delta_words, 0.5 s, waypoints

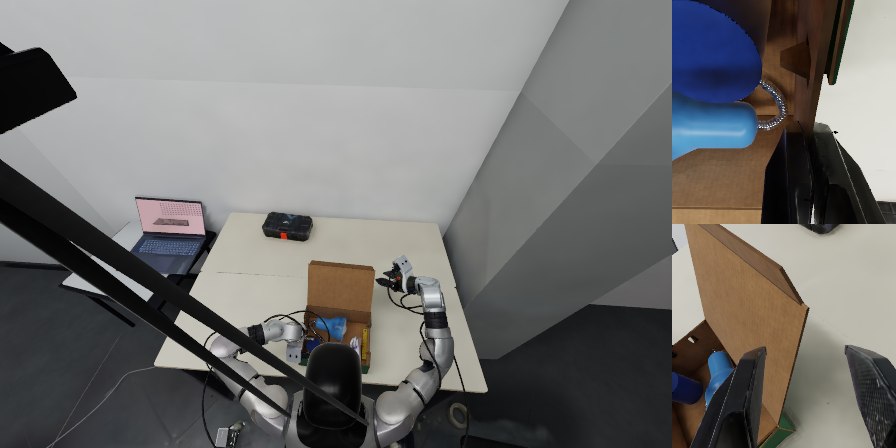R 165 773 482, -70 48 52, 68 26 68, 45. L -121 943 356, 4 94 35, -99 0 12, 2. Camera 1034, 0 72 69, 100 0 0

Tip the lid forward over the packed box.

R left 6 down 4 near 4 tipnear 6 cw 2 tipleft 5 open 1 L down 1 near 2 tipnear 1 close 2
